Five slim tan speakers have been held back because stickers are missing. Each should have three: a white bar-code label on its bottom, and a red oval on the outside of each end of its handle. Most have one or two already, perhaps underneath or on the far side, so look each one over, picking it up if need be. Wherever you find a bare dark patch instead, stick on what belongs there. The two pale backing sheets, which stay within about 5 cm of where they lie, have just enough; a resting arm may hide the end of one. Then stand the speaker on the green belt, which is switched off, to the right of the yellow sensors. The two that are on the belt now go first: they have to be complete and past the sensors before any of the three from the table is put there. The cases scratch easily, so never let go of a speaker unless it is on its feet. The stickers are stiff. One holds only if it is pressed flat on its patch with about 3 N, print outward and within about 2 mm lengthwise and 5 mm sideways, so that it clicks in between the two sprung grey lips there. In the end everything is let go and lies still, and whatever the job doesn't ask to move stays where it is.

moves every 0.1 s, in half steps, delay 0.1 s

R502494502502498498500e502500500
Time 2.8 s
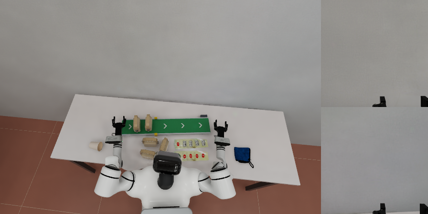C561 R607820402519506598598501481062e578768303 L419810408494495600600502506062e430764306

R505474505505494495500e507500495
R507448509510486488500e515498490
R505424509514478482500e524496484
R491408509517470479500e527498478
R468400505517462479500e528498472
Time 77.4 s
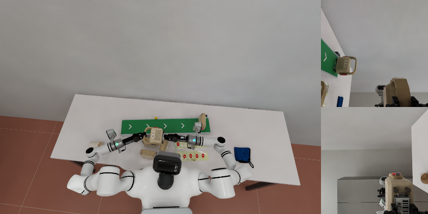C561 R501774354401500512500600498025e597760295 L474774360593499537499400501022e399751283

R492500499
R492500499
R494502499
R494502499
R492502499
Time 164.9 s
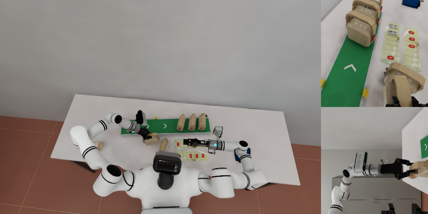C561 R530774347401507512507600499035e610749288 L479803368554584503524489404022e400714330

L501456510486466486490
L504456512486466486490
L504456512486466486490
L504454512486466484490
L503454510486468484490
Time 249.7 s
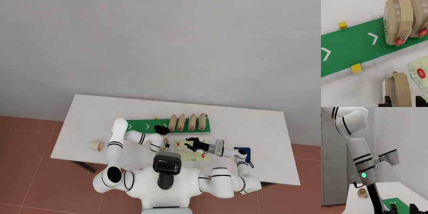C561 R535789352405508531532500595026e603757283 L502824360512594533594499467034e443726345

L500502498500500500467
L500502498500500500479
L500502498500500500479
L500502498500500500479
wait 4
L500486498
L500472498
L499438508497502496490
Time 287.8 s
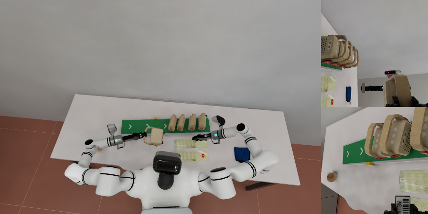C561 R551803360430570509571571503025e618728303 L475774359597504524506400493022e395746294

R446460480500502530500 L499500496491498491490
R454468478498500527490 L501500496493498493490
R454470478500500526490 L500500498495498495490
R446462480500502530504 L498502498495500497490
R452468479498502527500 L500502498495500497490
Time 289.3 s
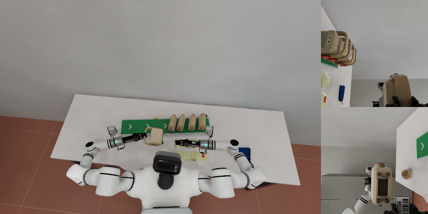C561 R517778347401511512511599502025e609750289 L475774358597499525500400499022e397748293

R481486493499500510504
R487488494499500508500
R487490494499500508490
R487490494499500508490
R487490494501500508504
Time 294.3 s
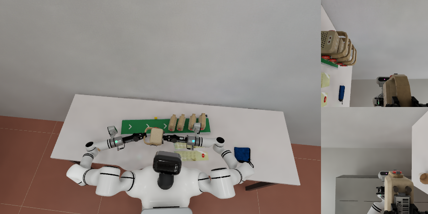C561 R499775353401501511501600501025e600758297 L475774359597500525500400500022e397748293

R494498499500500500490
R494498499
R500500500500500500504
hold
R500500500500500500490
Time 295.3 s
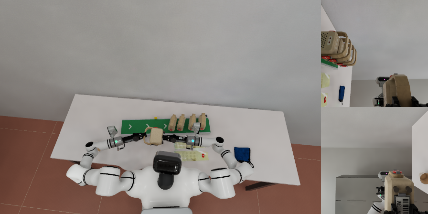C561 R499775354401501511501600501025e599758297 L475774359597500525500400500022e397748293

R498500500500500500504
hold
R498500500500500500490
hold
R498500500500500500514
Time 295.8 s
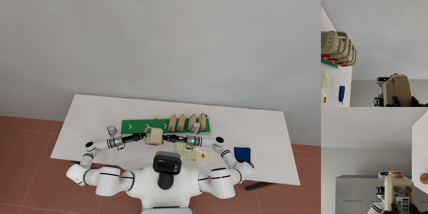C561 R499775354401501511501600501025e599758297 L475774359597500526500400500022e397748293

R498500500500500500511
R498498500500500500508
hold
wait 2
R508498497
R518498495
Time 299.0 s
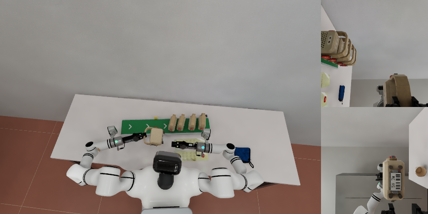C561 R513775343401503511503600501035e607752286 L475774359597499525500400500022e396747293

R546538497498500470500 L504500501489500508490
R556544496499500464500 L506506501480500517490
R560550493498500460500 L507510505473498524490
R562550493498500460500 L505508507474498530490
R562548495498500460500 L503510508474496530490
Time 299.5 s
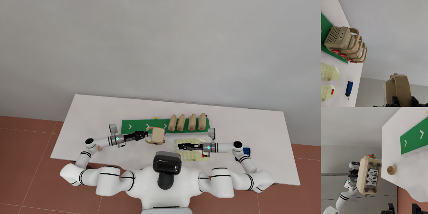C561 R525785342405530511530595499035e615742285 L477774360596515525511402517022e391739293

R562548495498498460500 L503508510476496530490
R562548493498498460500 L504508512474496530490
R562548493498498460500 L504506512476494532490
R560546493498498460500 L504504514478492531490
R560548495498498460500 L504502514478492531490
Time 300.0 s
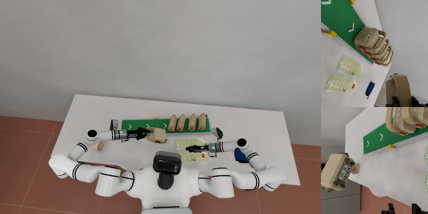C561 R542798340423564509564577496035e621727286 L480776362586546521534417545022e385717302

R558548496498498462500 L504500516480492531490
R556550496498498462500 L507498517483492533490
R552550496498496462500 L507498519483490533490
R548552499500496462500 L507492523484490531490
R545552504500496462500 L509490523486490530490
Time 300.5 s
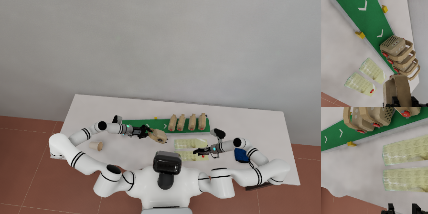C561 R555811338446584506584554493035e623718292 L481778363570570515545440566022e389696315

R543554506500494462500 L513490520488490530490
R540554510501492464500 L517488518490490528490
R518534510501494480500 L514490514496496517490
R511532504501494482500 L514492514496496517490
R520542499499498476500 L505502509489490522490e541492530
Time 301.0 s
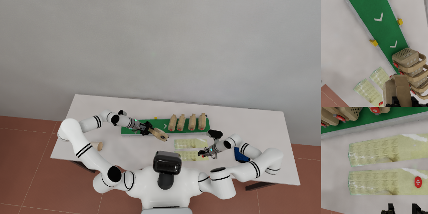C561 R565823339473596504596528494035e621717302 L482777366551585511548460578022e403680327

R516538498499494478500 L514496510493496519490e535502529
R508528501499494482500 L507504509494494517490
R510526497498496484500 L505504503494494515490
R505522495498496486500 L509498507497496510490
R506518497499498490500 L505500507497496508490e514514516
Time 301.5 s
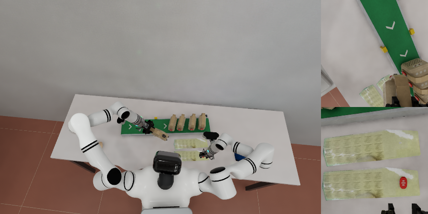C561 R570832338490600501599510495035e617722310 L484777367537593508547474585022e412678333

R504514497499498492500 L503502506497498508490e509520517
R504510497499500494500 L499506504497498507490
R502510498499498494500 L498506502497496507490
R504512499501498492500 L503500508499496506490
R506514499501498492500 L503500506499496506490
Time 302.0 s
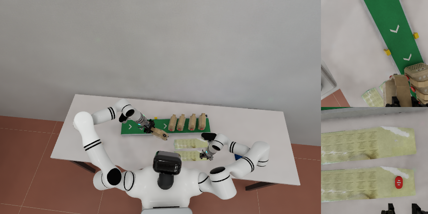C561 R572835337498600500600502495035e615725312 L484777368531595506545480587022e416680336

R500510498 L503502506e505514509
R498504498 L503502504e499516506
L496506503
L496504503
L499502504
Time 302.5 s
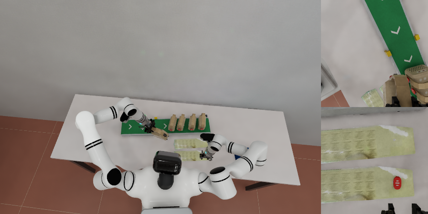C561 R572836337500600501600500496035e614727313 L485778368529596505544482588022e417681337

hold
hold
hold
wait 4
R501504504
R501508508
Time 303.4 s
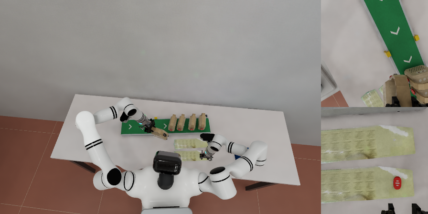C561 R572836337500600501600500496035e614727313 L485778369529596506544481588022e417681337

R501508510
R499508510
R500510512
R499508510
R499508508
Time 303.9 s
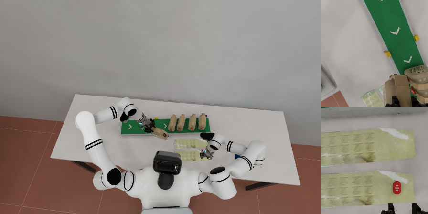C561 R573838340501600501600499496035e613728314 L485778369529596506544481588022e417681337

R499510510
R499510510
R497510510
R499510508
R499508508
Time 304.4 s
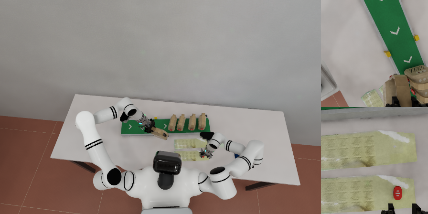C561 R573841342501600501600499496035e612730315 L485778369529596506544481588022e417681337

R499510508
R499512510
R499510508
R499510508
R499512508
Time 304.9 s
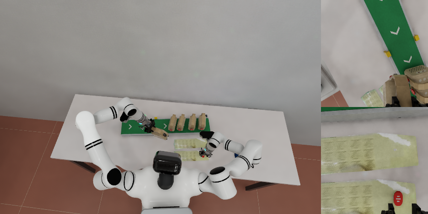C561 R573843344501600501600499496035e610731316 L485778369529596506544481588022e417681337

R499512506
R499512504
R499514504
R499512504
R498510502
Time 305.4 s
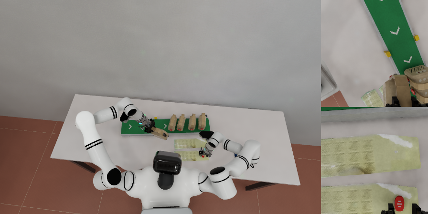C561 R574846345501600501600499496035e609733317 L485778369529596506544481588022e417681337

R500512502
R500512502
R500510500
R500508500
R500508500
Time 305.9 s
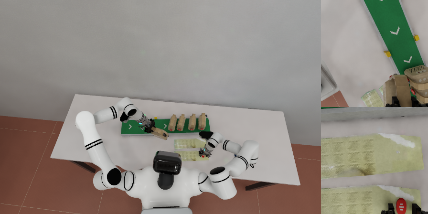C561 R573848345500600501600500496035e608735317 L485778369529596506544481588022e417681337

R500508500
R500508500
R502508500
R502508500
R500506500
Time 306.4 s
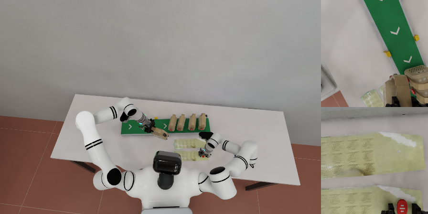C561 R573850345500600501600500496035e608736317 L485778369529596506544481588022e417681337

R500500500
hold
R500498500
hold
R500500500500500500486
R502500500500500500486
R502500500500500500491
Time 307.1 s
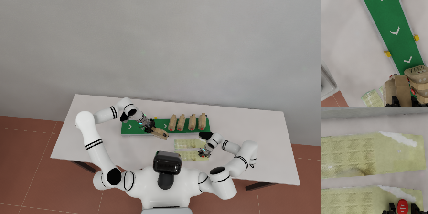C561 R573850345500600501600500496027e608736317 L485778369529596506544481588022e417681337

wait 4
R500502500
R500506500
R500504500
hold
hold
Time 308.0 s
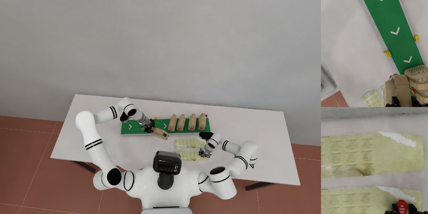C561 R574850345500600501600500496022e608736317 L485778369529596506544481588022e417681337

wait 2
R498502500
R498502500500500500489
R498502500500500500489
R500502500500500500492
R502502500500500500494
R502502500500500500494
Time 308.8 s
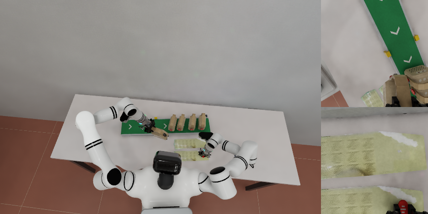C561 R573851345500600501600500496017e608736317 L485778369529596506544481588022e417681337

R502500500500500500494
R502484500500500500504
R502468500 L500500500498500502490
R495444505503490508500 L500500500499498504490
R487430510508480515500 L504500499
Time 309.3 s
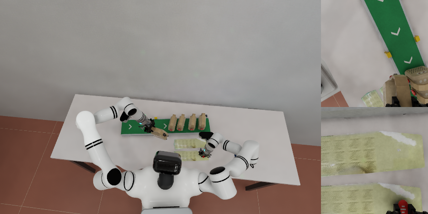C561 R572846345499600500600501499017e609733316 L485778369528596505544482588022e417681337

R495454509506490511500
R497458507508488511500 L500500500499498504490
R483446507511476519500 L500500502497496507490e516510512
R481434509513474522500 L505500503495494509490e520510513
R487434510513476522500 L502504502495494509490
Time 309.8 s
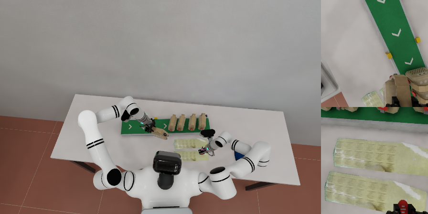C561 R567833346483598506597516519017e616723311 L485777369525597505543485589022e420681339

R485438510515476522500e525468452 L502502500496494511490
R484440512517478522500e521478452 L503500504496492511490
R479446507517478520500 L506500501496494513490
R475446508517478520500 L506500501496494513490
R469448511519478519500 L506500499496494511490
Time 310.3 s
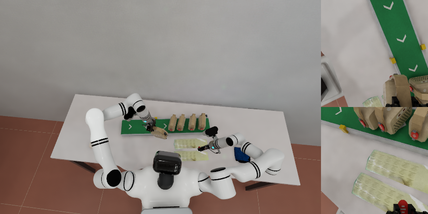C561 R561817349462591514584528546017e621716300 L485778370516599502539492592022e427682342

R467452509519478519500 L504500501496492511490
R460456506519478519500 L502500500497494510490
R456458506519480521500 L504500499497496508490e526512510
R453460507521480521500 L502500500497496508490e520516509
R449462509523480519500 L500504502497494508490
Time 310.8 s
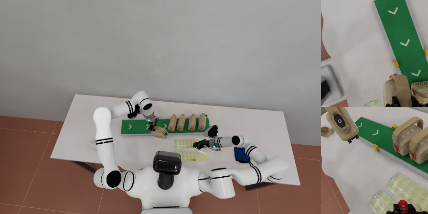C561 R551805352442579521566530569017e623719293 L487777370508600500535497594022e434682344

R443466508525480519500 L498504498499496506490
R439466511525482521500
R439466509525482521500 L498500500499498504490
R439466511527482518500
R439468511527484518500
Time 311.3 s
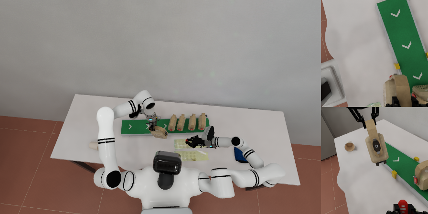C561 R535795356425561526545518587017e620730289 L487778371505600499533499594022e437684344

R447470512525488517500
R461478508518492512500
R469482507514494510500
R473484508513494508500
R477486507511496508500
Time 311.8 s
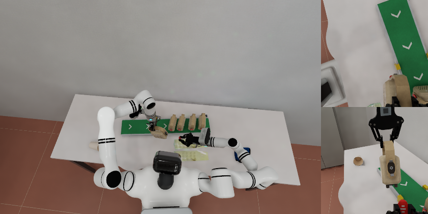C561 R526790358418549529537507593017e617739288 L487778370504600499533499595022e438684345

R480488505511496506500
R486492504509496505500
R490494503505498503500
R490492503505498503500
R488490504507498503500
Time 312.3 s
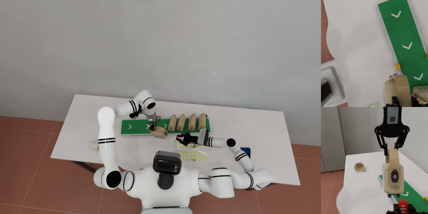C561 R522788359415543530534502594017e614743287 L487778371504600499532500595022e438684345

R486490504507498503500
R490492503507498503500
R496496503
hold
hold
